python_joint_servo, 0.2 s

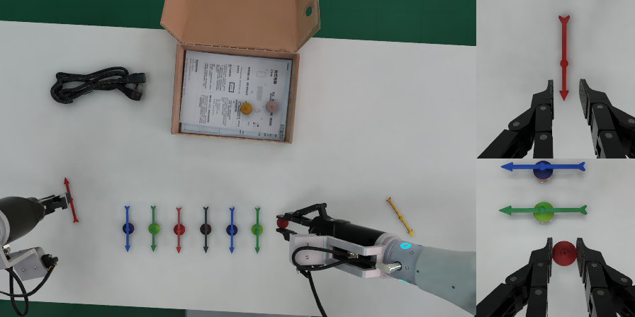R joints -81 52 86 66 -59 -59 15, 398 -50 47, 0 59 -81, 100 -1 0, 23. L joints 64 -55 -66 -34 69 78 81, 441 403 47, 0 0 -100, -22 97 0, 25. Camera 589 40 835, -7 0 -100, 2 -100 0
right.servo_j([-1.413, 0.900, 1.509, 1.159, -1.033, -1.036, 0.257])
right.gripper.move(0.023)
left.servo_j([1.118, -0.962, -1.144, -0.597, 1.212, 1.365, 1.408])
left.gripper.move(0.025)

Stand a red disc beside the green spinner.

right.servo_j([-1.464, 0.838, 1.490, 1.270, -1.070, -0.950, 0.281])
right.gripper.move(0.000)
left.gripper.move(0.024)
